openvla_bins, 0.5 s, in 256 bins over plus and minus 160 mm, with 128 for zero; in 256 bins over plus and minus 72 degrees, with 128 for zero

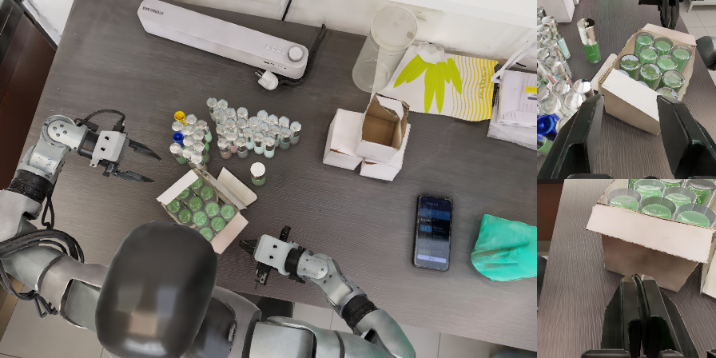R -48 133 901, -86 -21 46, 34 -91 22, 0. L -222 -19 844, 84 36 40, -29 93 -22, 38. Camera 975, 0 -23 -97

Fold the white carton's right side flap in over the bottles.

120 124 129 128 128 128 0 128 128 128 128 128 128 125
